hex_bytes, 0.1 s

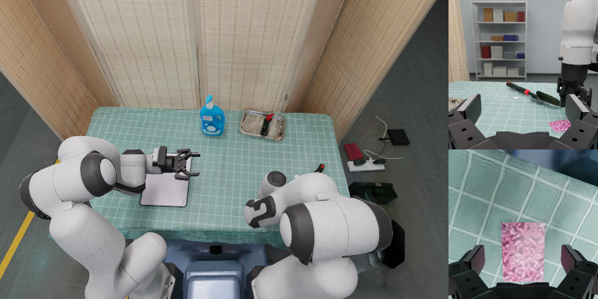R 203 1137 385, 0 100 0, -95 0 -30, 78. L -91 976 529, 100 0 2, 2 0 -100, 85. Camera 1189, 2 85 53, 100 -2 0

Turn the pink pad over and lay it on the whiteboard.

7FF802838800800800151800800800800800800005
